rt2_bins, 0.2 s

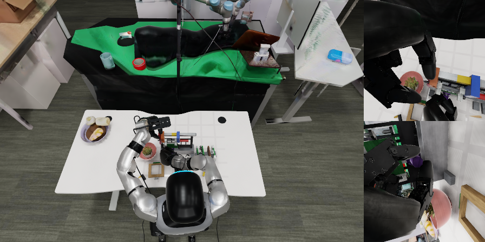R 358 42 69, 71 -33 -62, 10 92 -38, 16, tips -8 76 126, 2 100 124, -44 50 62. L 371 96 276, -38 -34 -86, -90 35 26, 30, tips -15 -68 126, -14 -107 125, -52 -47 58. Camera -146 11 1138, 57 -3 -82, -7 -100 -1

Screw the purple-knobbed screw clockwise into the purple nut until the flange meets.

0 128 128 128 154 127 129 255 128 128 128 128 128 128 128 128 128 128 128 128 128 128 128 168 128 128 128 128 128 128 128 128 128
